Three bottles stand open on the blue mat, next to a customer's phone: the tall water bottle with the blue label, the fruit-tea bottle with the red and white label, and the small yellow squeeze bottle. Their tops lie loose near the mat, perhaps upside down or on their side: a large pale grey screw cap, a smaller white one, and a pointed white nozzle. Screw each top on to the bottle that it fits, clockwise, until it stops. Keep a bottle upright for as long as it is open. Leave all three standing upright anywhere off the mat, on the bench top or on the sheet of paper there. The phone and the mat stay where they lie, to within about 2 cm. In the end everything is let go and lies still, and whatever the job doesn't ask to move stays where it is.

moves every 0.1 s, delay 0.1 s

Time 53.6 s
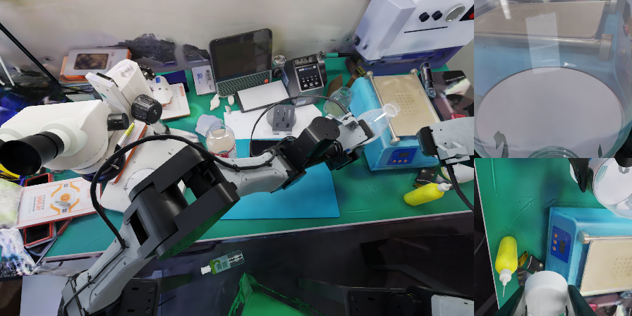C565 R584593296499597523486477596028 L567629321587526541540511409063

R497453509513507503490 L514479490506504489490
R496459510512506502490 L513480490506504491490
R491471519508505503490 L512482490505504492490
R484482527504504504490 L511485489504504493490
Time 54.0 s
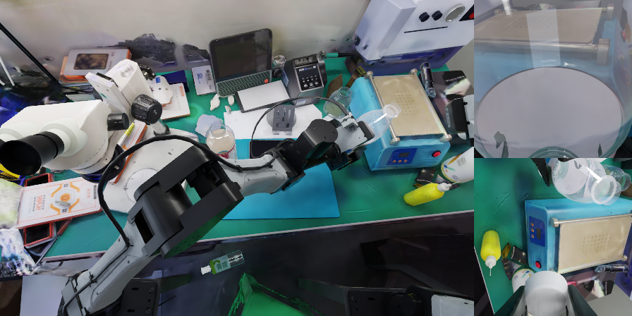C565 R584580299499594535493465594028 L568629321589522541539511409063

R484487528502503504490 L511486489504504493490
R485495528501503503490 L511488490504503493490
R486499524500503502490 L510489490504503494490
R487501522500502502490 L510490489503503494490
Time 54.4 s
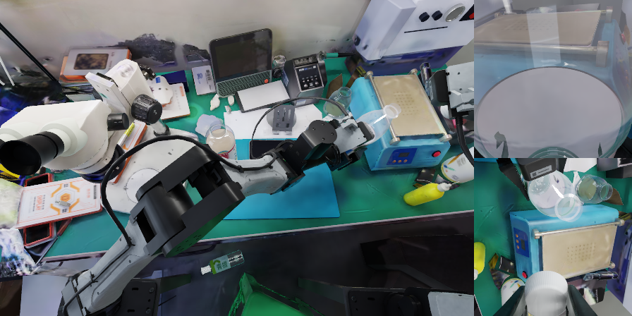C565 R579579308496594534495466594028 L568629321589520541539511409063

R490500520500502501490 L509491489503503495490
R495501514500503501490 L509493489503503495490
R497501510500502500490 L509494489502503496490
R499502506499502500490 L509494489502503496490
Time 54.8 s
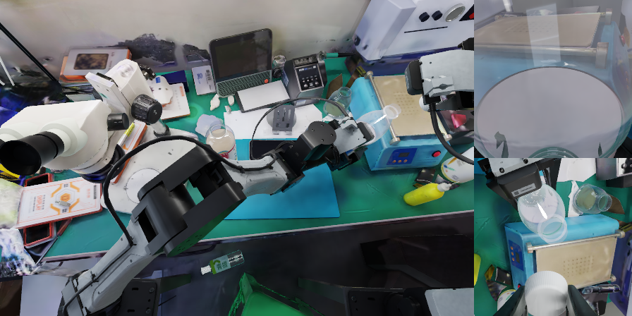C565 R575582314494595530496470595028 L568629321589519541539512409063

R499502506 L508495489502503496490
R499502506500501499490 L508495489502503496490
R499501506500501499490 L508496489502503497490
R500503506499501499490 L508497489502503497490
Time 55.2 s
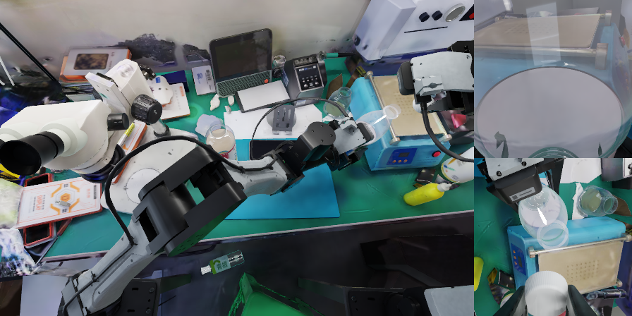C565 R574585315494596527497473596028 L569629321590518541539512409063

R501502506 L508497489502503497490
R501499504 L508497489502503497490
R501495503 L508497489501503497490
R502494502 L508497489501503497490
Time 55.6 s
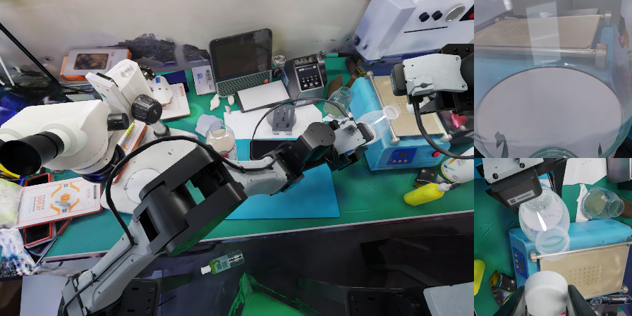C565 R574588316494597524497476597028 L569629321590517541539512409063

R502494502 L508497489501503498490
R502494502 L508497489501503498490
R502494502 L508497489501503498490
R502494502 L508497489501503498490
R502494502 L508497489501503498490
R502494502 L507497490501503498490
R502494502 L506497491501502498490
R501494502 L505497492
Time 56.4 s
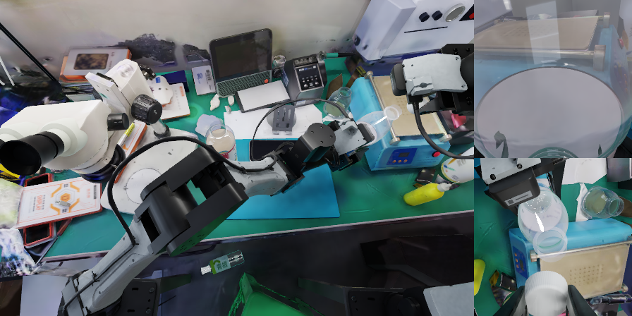C565 R574587316495597524497476597028 L569629321590516540539513409063

R501495502 L505497492
R501497501 L504498492
L504498493
L504497493
